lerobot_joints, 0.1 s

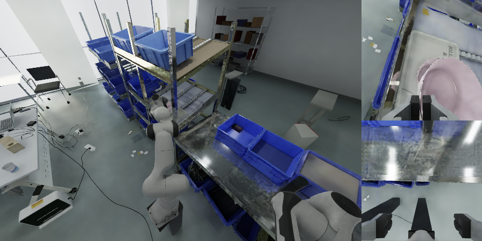R joints 1 -41 -1 -152 -1 112 45, 335 -250 332, 2 0 -100, 2 -100 0, 78. L joints 55 51 5 -64 -26 144 16, 471 971 220, 44 32 -84, 85 14 50, 3. Camera -119 -10 1045, 49 56 -67, 76 -65 0
{"right_j1.pos": 1.1, "right_j2.pos": -41.0, "right_j3.pos": -1.1, "right_j4.pos": -152.4, "right_j5.pos": -0.7, "right_j6.pos": 112.4, "right_j7.pos": 44.6, "right_grip.pos": 100, "left_j1.pos": 54.6, "left_j2.pos": 50.9, "left_j3.pos": 5.2, "left_j4.pos": -64.1, "left_j5.pos": -26.1, "left_j6.pos": 143.9, "left_j7.pos": 15.8, "left_grip.pos": 4}

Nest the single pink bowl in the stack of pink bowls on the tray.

{"right_j1.pos": 1.1, "right_j2.pos": -41.0, "right_j3.pos": -1.1, "right_j4.pos": -152.4, "right_j5.pos": -0.7, "right_j6.pos": 112.4, "right_j7.pos": 44.6, "right_grip.pos": 100, "left_j1.pos": 54.3, "left_j2.pos": 62.3, "left_j3.pos": 6.0, "left_j4.pos": -49.4, "left_j5.pos": -25.9, "left_j6.pos": 144.5, "left_j7.pos": 10.9, "left_grip.pos": 0}
